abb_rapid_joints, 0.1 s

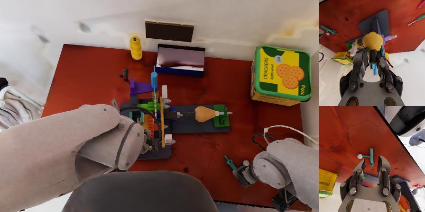R joints 87 -61 -97 -138 -144 2 -35, 244 -296 60, -1 1 -100, -58 82 2, 36. L joints -78 -70 35 -114 102 -39 49, 315 35 257, 23 -9 -97, 34 94 -1, 18. Camera 167 -24 852, 37 0 -93, 0 -100 0
T_ROB_R: MoveAbsJ [86.6,-61.2,-97.1,-137.7,-143.9,1.9,-35.3], vmax, fine, tool0;
T_ROB_R: g_MoveTo 36.5;
T_ROB_L: MoveAbsJ [-78.3,-70.3,34.8,-114.4,102.3,-38.5,49.3], vmax, fine, tool0;
T_ROB_L: g_MoveTo 18.0;

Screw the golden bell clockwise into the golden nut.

T_ROB_R: g_MoveTo 35.6;
T_ROB_L: MoveAbsJ [-78.7,-69.3,36.5,-114.6,107.9,-28.9,52.6], vmax, fine, tool0;
T_ROB_L: g_MoveTo 0.0;
